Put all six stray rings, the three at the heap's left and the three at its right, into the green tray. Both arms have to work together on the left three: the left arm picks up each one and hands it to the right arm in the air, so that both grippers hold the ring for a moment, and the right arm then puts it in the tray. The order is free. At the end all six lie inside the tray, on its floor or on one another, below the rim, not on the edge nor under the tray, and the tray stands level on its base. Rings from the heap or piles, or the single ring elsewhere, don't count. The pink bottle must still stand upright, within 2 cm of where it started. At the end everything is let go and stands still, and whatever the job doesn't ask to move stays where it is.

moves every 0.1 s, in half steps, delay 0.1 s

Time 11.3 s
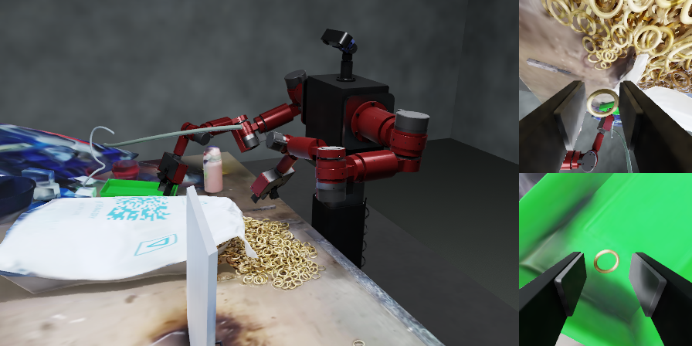C520 R404707748463591484445493583042e483648802 L502685679453579540436500423030e554616588

R526438493496500498500
R549442472486496493478e491494532 L500500500500500500490
R570452455480494489478
R587464444479494483492 L500500500500500500504
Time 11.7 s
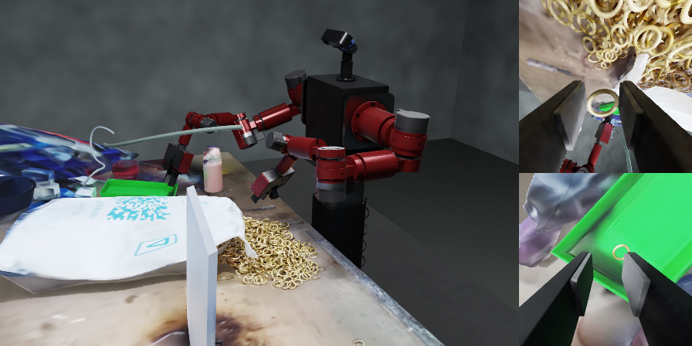C520 R415695743468591475443502582023e482648807 L502685679453579540436500423030e554616588

R597472430473492481500
R601474424471492481500 L500500500500500500490
R603476427473492481500
R603474425473492481500 L500500500500500500504
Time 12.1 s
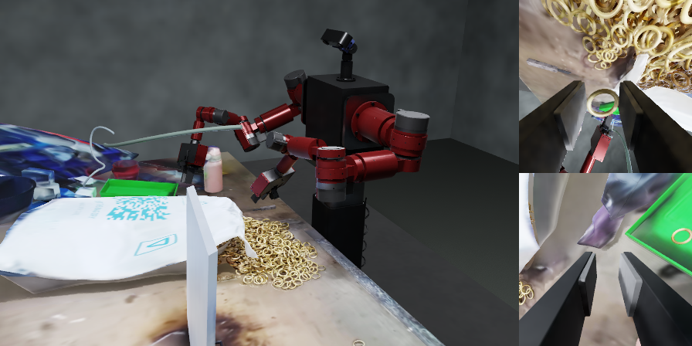C520 R436689727483588455441527576022e485653808 L502685679453579540436500423030e554616588

R603474425473492479500
R605474425473492481500e533540471 L500500500500500500490
R603474425473492481500e540544466
R606474421473490479500 L500500500500500500504
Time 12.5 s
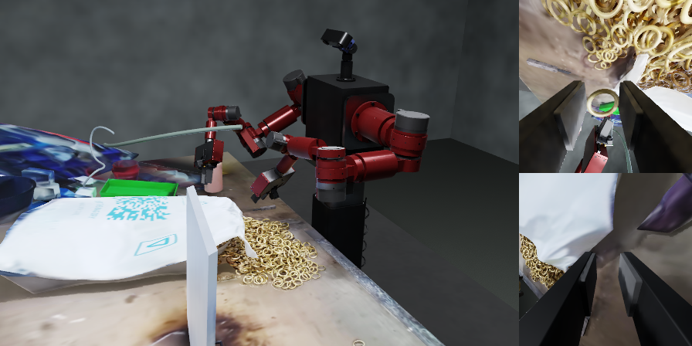C520 R458683711498578438443550565022e490661804 L502685679453579540436500423030e554616588

R606474421473490479500
R606474421473492479500 L500500500500500500490
R606474423473492479500
R597484428477492483500 L500500500500500500504
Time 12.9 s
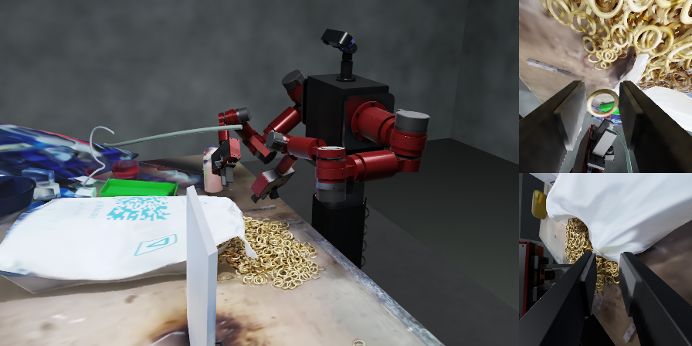C520 R480677694513563423448570549021e499667798 L502685679453579540436500423030e554616588

R589494434481494485500
R570510447488496489500 L500500500500500500490
R554522460494498496500
R529514481 L500500500500500500504
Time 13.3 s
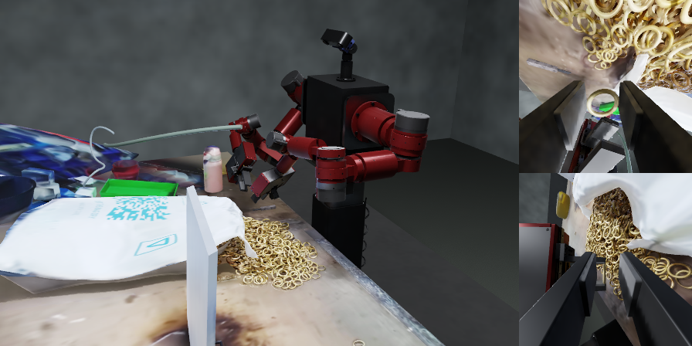C520 R495678682520554418452578540021e507672793 L502685679453579540436500423030e554616588

R510506496
L500500500500500500490
hold
L500500500500500500504
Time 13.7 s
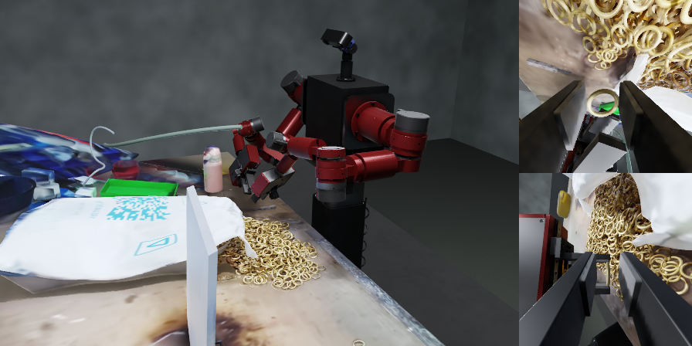C520 R496678682520553418452579540021e509673792 L502685679453579540436500423030e554616588

R508508494
R515518489 L500500500500500500490
R515518489
R512514491 L500500500500500500504
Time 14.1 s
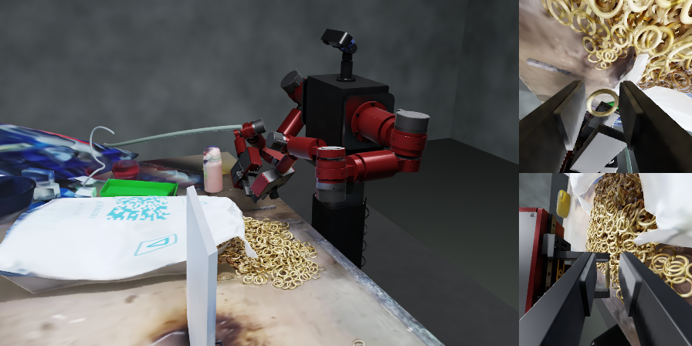C520 R498681680520553418452578540021e510674792 L502685679453579540436500423030e554616588

R508508494500500498479
R504504498500500498479 L500500500500500500490
R500500500500500500495
L500500500500500500504
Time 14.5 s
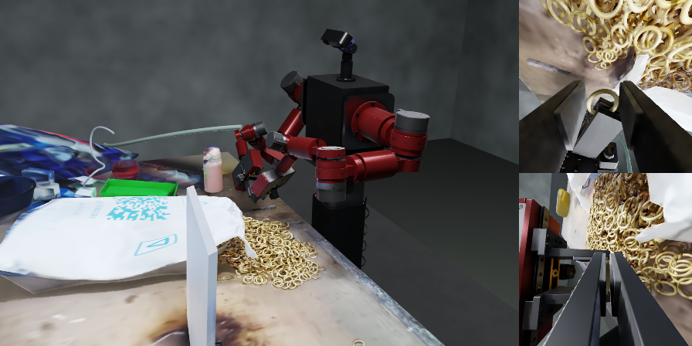C520 R499682679520553418453579539004e511674791 L502685679453579540436500423030e554616588

hold
L500500500500500500490
L500500500500500500514
L500500500500500500515
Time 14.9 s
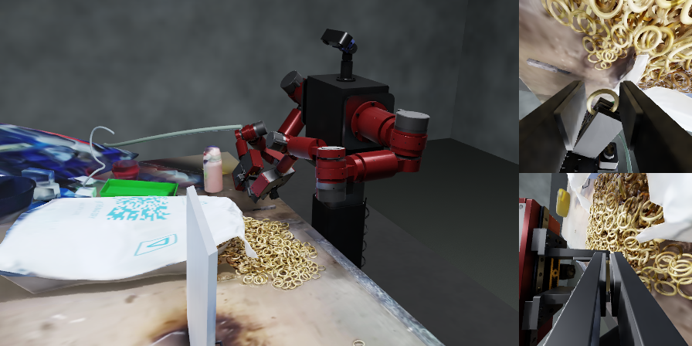C520 R499682679520553418453579540003e511674792 L502685679453579540436500423037e554616588

R498500502 L504492496500500500506
R496500506 L508484492
R479502523506500504497 L517480477498498500500
R464504536512502507497 L526478465498496498500
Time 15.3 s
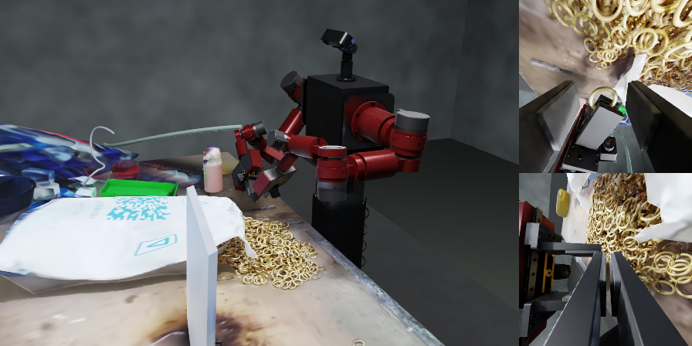C520 R497682682520555419452577541003e509674793 L505682677453579539436500423044e556614585

R443504556516504511497 L535486443496494492500
R431504571517504513497 L539496426495490488500
R420504579521504513497 L542508410495488486500e548474446
R416504580521506513497 L544520402493486486500e557476444
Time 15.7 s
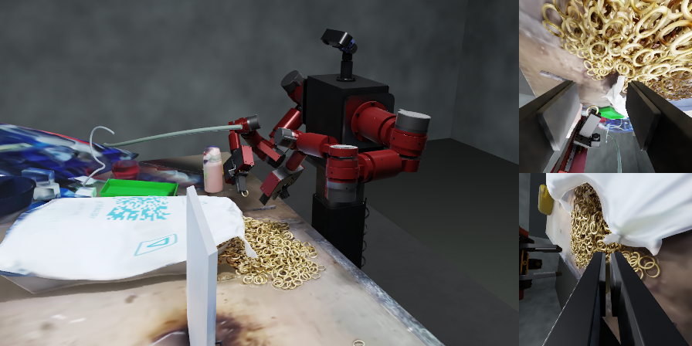C520 R484684696513568427447567553004e502670798 L514682663458584534441503419044e564612576

R414502578521506515497 L545522396491484486500
R415504576523504515497 L547524398493484484500
R413504572521506515497 L547524398493484482500
R413504572519506515497 L547524398493484482500
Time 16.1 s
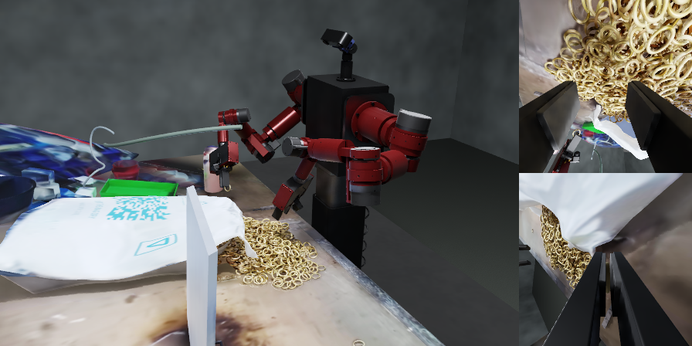C520 R466685712503579439443551564004e493664804 L524687641466591523451504413044e577610565

R411506570519506515497 L547524398493484484500
R409506566519508515497 L548524400493484484500e570496465
R407508564517510515497e484480509 L552528408491482482500e559496475
R407510562515510517497e486484509 L554530412489482479500
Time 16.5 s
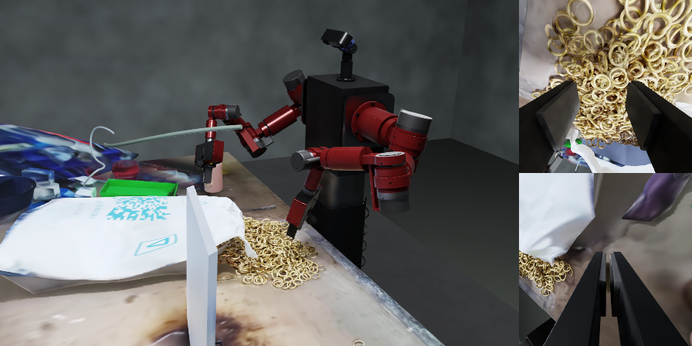C520 R447687726490587452442535574004e488658808 L535692620476596514462504408044e590611558

R409510556513510515497 L565540433489480475500
R405510556513510515497 L572548447489476473500
R404512550513510515497 L568552467489480475500
R404512546511510513497 L561556481491482478500
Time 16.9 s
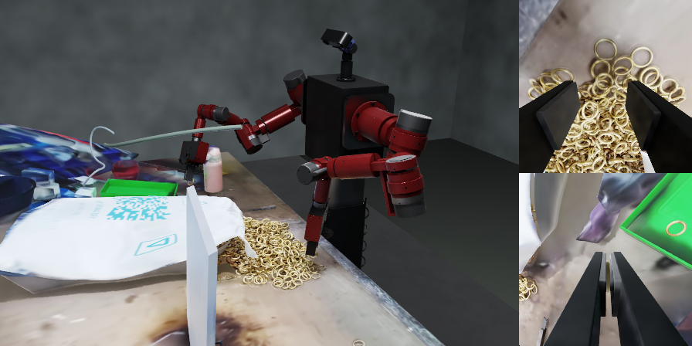C520 R427690738477589461445520581004e485654810 L549702608493600503478501403044e594613556

R416516538510508510497 L542550492495490486500
R429520531508506508497 L526542495496496494500
R449528516506504506497 L514522499
R466534504 L506506500
